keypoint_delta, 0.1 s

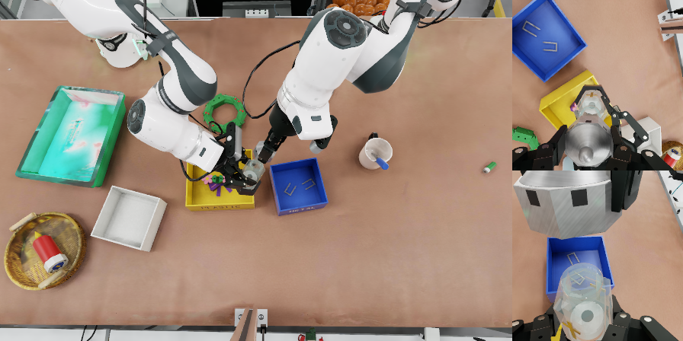R -24 808 268, 65 75 -10, 3 -17 -99, 55. L 19 690 285, -30 94 -19, -44 -31 -84, 51. Camera 1039, -1 95 32, 100 1 0

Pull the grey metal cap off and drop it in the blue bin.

R502501499501494462499507542 L503498504518513533482488467
